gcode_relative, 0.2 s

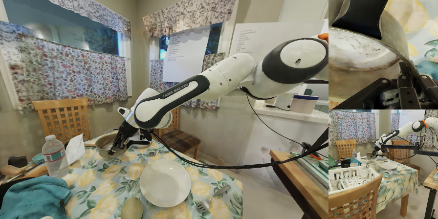R 875 147 111, 46 36 -81, -70 70 -9, 6. Camera 497 429 434, 38 -89 -26, -91 -41 4

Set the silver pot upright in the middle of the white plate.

G91 G1 X0.0 Y0.0 Z0.0 A0.0 B0.0 C0.0 S0.0
